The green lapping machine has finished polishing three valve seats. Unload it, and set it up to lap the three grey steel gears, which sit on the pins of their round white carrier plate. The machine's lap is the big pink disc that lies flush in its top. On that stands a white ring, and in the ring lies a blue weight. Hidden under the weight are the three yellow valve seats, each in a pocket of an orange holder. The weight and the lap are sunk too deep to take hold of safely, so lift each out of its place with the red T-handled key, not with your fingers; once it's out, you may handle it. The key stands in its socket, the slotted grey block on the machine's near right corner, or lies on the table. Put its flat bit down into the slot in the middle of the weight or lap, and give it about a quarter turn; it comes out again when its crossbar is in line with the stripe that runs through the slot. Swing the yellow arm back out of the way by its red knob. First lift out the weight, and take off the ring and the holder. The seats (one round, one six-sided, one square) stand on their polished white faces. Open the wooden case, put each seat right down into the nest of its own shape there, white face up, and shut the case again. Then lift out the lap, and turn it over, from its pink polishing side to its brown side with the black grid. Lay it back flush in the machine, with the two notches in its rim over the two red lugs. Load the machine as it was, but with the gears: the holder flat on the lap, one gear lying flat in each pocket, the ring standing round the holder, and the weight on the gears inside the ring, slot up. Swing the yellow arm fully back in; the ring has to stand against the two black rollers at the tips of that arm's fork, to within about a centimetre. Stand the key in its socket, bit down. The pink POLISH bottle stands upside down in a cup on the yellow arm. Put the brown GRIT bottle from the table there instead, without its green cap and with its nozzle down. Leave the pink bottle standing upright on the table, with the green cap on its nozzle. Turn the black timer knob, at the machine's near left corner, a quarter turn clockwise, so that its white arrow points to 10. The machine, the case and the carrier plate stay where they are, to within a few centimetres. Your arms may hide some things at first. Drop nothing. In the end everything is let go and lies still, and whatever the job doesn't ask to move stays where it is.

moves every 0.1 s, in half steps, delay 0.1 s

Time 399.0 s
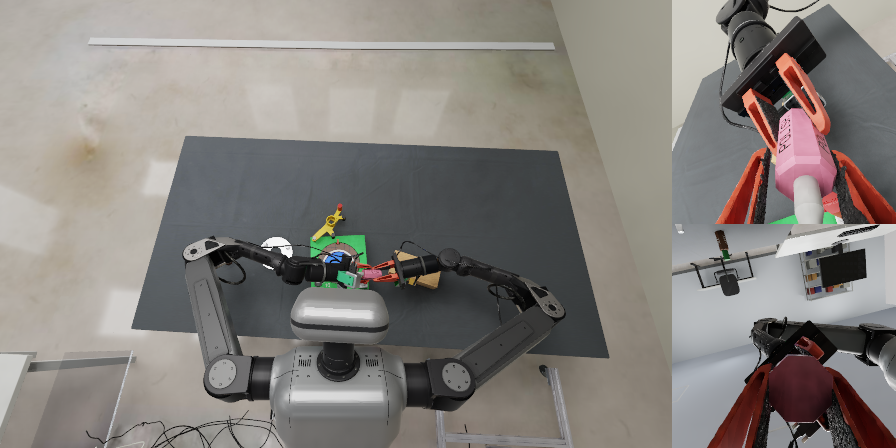C569 R528740300402512483514477404030 L527741301591541504483546413030

L501498498500500500484
L501500498500500500492
L501500498498500499492
L501500498498500501492
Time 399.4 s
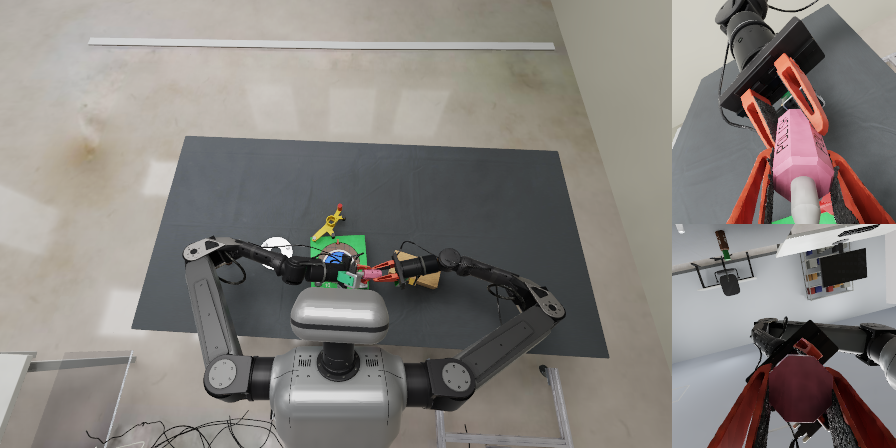C569 R528740300402512483514477404030 L527741301591541504483546413030

hold
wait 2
R499500498500500500521
R500500500500500500521
R499500498500500500515
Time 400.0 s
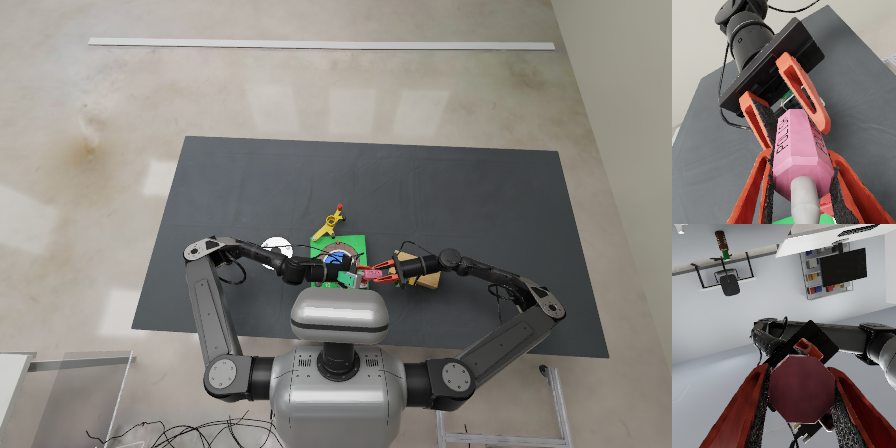C569 R528740300402512483514477404041 L527741301591541503483546413030

hold
hold
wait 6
R527494507
R588474517
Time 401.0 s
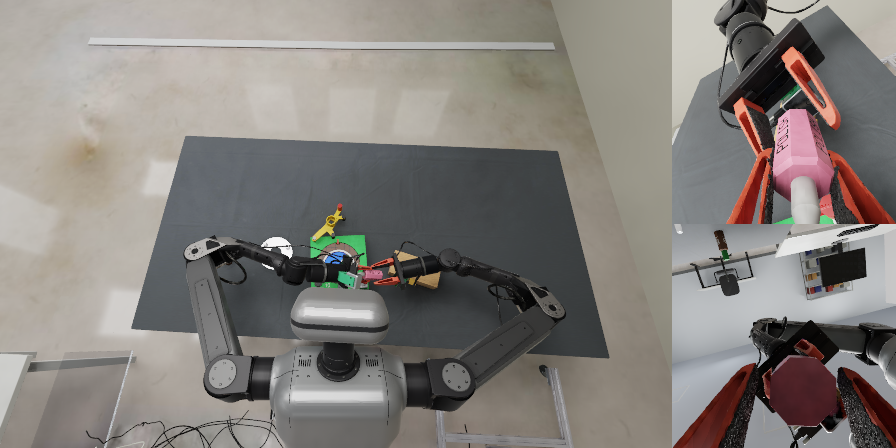C569 R529740299402512482515476404050 L527741301591541503483546413030

R643452522
R638448526503508497500
R578468520504508499500
R528486511
